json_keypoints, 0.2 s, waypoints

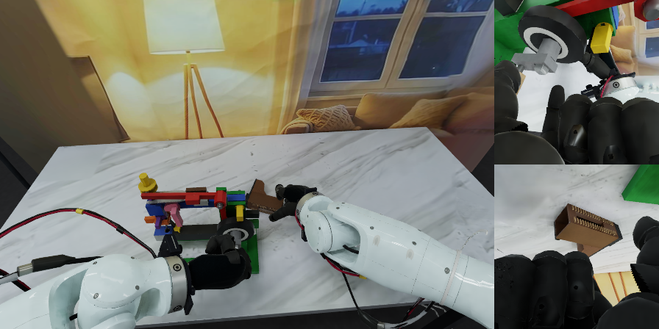R 521 -106 92, 19 63 -75, -95 31 3, 58, tips -5 -107 212, 14 -174 211, -1 -111 118, 8 -116 107, 22 -114 97. L 353 35 187, 66 1 -75, 12 -99 9, 42, tips -21 130 201, -9 171 195, -10 125 107, -2 127 93, 8 125 80. Camera 77 -4 704, 72 -1 -70, -4 -100 -2
{"right": {"points": [498.2, -181.9, 182.8, 557.7, -118.4, 91.4, 483.5, -93.9, 93.5], "thumb": [-4.7, -106.7, 211.9], "index": [13.8, -174.2, 211.1], "middle": [-0.9, -111.5, 118.3], "ring": [7.6, -115.8, 107.2], "little": [22.1, -113.6, 96.5]}, "left": {"points": [273.7, 34.3, 276.8, 356.8, 4.3, 189.8, 349.6, 66.0, 184.1], "thumb": [-21.3, 129.8, 200.8], "index": [-8.9, 170.9, 194.8], "middle": [-10.5, 125.1, 107.2], "ring": [-1.6, 126.9, 92.6], "little": [8.3, 124.8, 80.4]}}

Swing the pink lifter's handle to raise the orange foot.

{"right": {"points": [529.0, -174.6, 175.1, 590.1, -121.8, 77.6, 513.9, -95.8, 77.2]}, "left": {"points": [274.3, 48.8, 272.0, 355.0, 15.7, 183.5, 342.7, 78.3, 172.6], "thumb": [-21.1, 130.0, 200.7], "index": [-8.7, 170.7, 194.7], "little": [8.3, 124.8, 80.3]}}
